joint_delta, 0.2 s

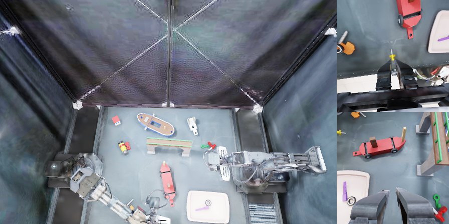R joints -2 -42 46 1 50 -1, 1 -202 206, 0 58 -82, 100 0 0, 9. L joints -34 30 -11 13 72 -129, -237 48 61, 20 -10 -97, 0 -99 10, 9. Camera -222 6 1251, 44 0 -90, 2 -100 1

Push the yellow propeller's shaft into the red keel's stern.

R502513482502493497499 L502507479511508492491
